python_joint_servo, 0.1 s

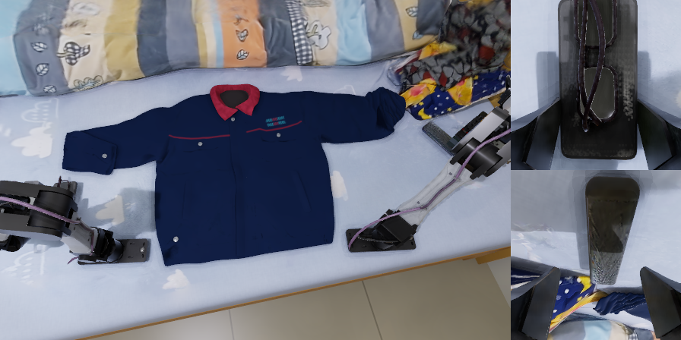R joints -50 124 105 -67 0 95, 311 -714 86, 5 -6 -100, -57 82 -8, 87. L joints 86 79 33 -41 50 85, 120 583 40, 77 -2 -64, -1 -100 3, 76. Camera -209 -18 964, 44 -2 -90, -4 -100 0
right.servo_j([-0.873, 2.162, 1.835, -1.163, -0.004, 1.657])
right.gripper.move(0.087)
left.servo_j([1.502, 1.384, 0.575, -0.715, 0.869, 1.476])
left.gripper.move(0.076)

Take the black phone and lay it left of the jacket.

left.servo_j([1.500, 1.402, 0.540, -0.639, 0.866, 1.472])
left.gripper.move(0.035)
